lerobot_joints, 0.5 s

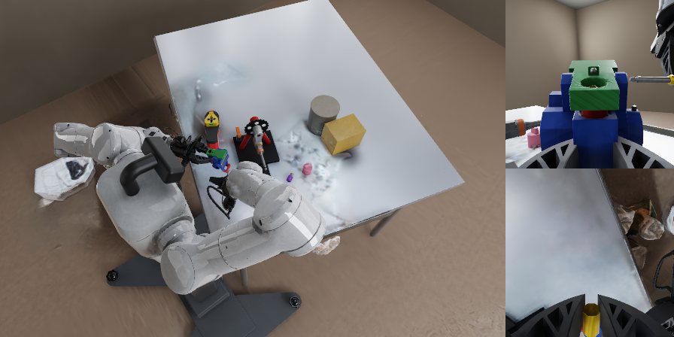R joints 49 -68 -53 -136 -27 -13 4, 234 38 175, -2 50 -87, -67 63 38, 10. L joints -43 38 85 -104 -52 -41 -53, 264 187 135, 52 -85 13, -85 -53 -4, 25. Camera -6 -449 1199, 30 41 -86, 81 -59 0
{"right_j1.pos": 49.5, "right_j2.pos": -67.7, "right_j3.pos": -53.4, "right_j4.pos": -135.8, "right_j5.pos": -27.2, "right_j6.pos": -13.1, "right_j7.pos": 4.3, "right_grip.pos": 12, "left_j1.pos": -42.9, "left_j2.pos": 38.5, "left_j3.pos": 84.6, "left_j4.pos": -103.7, "left_j5.pos": -51.7, "left_j6.pos": -40.9, "left_j7.pos": -53.0, "left_grip.pos": 28}

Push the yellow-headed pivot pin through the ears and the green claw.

{"right_j1.pos": 44.4, "right_j2.pos": -68.9, "right_j3.pos": -50.5, "right_j4.pos": -135.9, "right_j5.pos": -21.1, "right_j6.pos": -7.6, "right_j7.pos": 4.8, "right_grip.pos": 0, "left_j1.pos": -42.9, "left_j2.pos": 38.5, "left_j3.pos": 84.6, "left_j4.pos": -103.7, "left_j5.pos": -51.7, "left_j6.pos": -40.9, "left_j7.pos": -53.0, "left_grip.pos": 0}
